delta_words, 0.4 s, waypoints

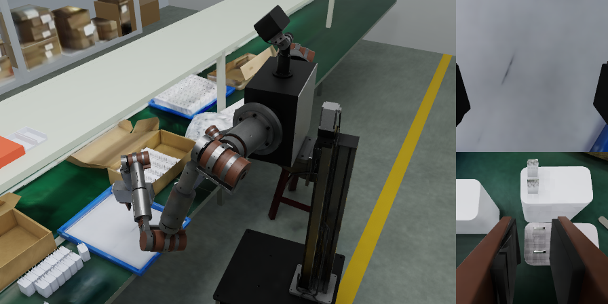R -190 1214 1509, -58 81 6, 10 0 100, 17. L -360 1150 1287, 2 97 26, 100 0 -10, 70. Base. Camera 1286, 0 56 83, 100 0 0

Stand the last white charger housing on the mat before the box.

R right 3 up 2 away 1 tipaway 0 open 7 L right 0 tipaway 0 close 1 B500500500
